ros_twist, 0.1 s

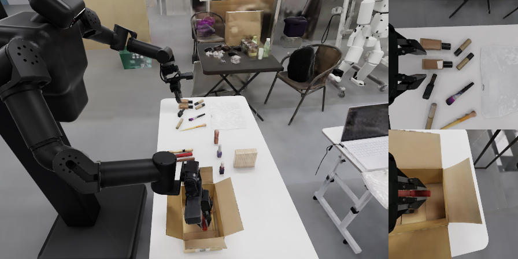R 528 -391 96, 22 -25 -94, -97 1 -23, 16. L 404 453 69, 24 -2 -97, -6 -100 0, 47. Camera 492 -793 860, 0 77 -64, 100 -1 0

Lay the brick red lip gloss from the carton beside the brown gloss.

right_twist: {linear: {x: -0.007, y: 0.059, z: 0.149}, angular: {x: -0.06, y: 0.01, z: 0.26}}
right_gripper: {position: 0.000}
left_twist: {linear: {x: 0.000, y: 0.000, z: 0.000}, angular: {x: 0.00, y: 0.00, z: 0.00}}
left_gripper: {position: 0.047}
